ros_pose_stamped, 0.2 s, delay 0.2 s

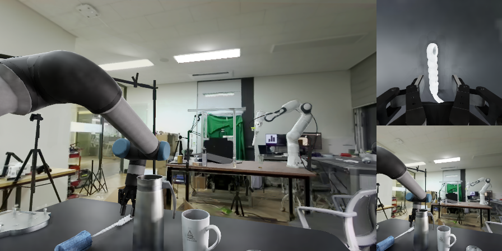R 717 232 42, -26 0 -97, 0 -100 0, 45. Camera 91 -325 350, 91 41 8, 41 -91 1
pose: {position: {x: 0.7171, y: 0.2324, z: 0.0420}, orientation: {x: 0.992, y: -0.001, z: -0.129, w: 0.001}}
gripper: {position: 0.0450}

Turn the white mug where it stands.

pose: {position: {x: 0.7176, y: 0.2171, z: 0.1866}, orientation: {x: 0.996, y: -0.065, z: -0.066, w: -0.003}}
gripper: {position: 0.0349}
